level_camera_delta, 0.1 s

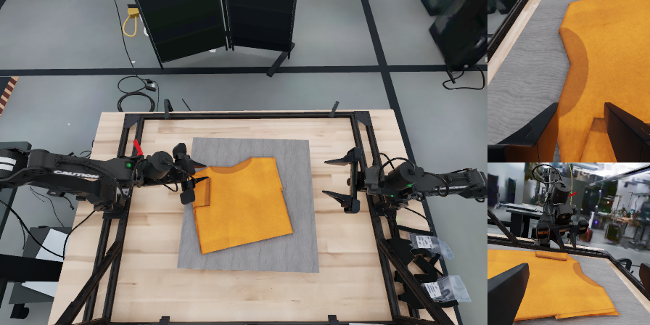R 232 708 278, -99 -6 13, 14 -19 97, 80. L -136 799 332, 77 56 30, 22 20 -95, 32. Camera 926, -1 91 42, 100 1 0

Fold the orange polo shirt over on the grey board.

L498510521485483494501
